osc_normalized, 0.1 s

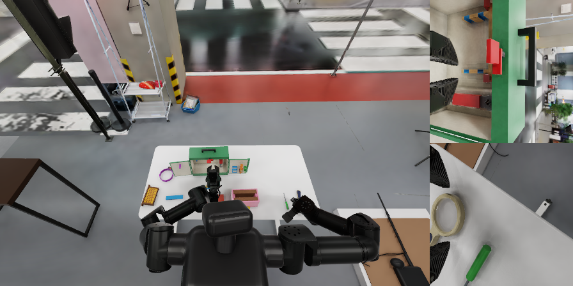R 328 -507 6, 24 -33 -91, 81 59 0, 76. L 541 65 162, 94 5 -34, 5 -100 0, 19. Camera -114 14 1263, 62 3 -79, 2 -100 -2

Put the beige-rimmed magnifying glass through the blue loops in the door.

[0.000, 0.000, 0.000, 0.000, 0.000, 0.000, 0.24, 0.000, 0.003, -0.002, 0.006, -0.001, 0.001, 0.57]
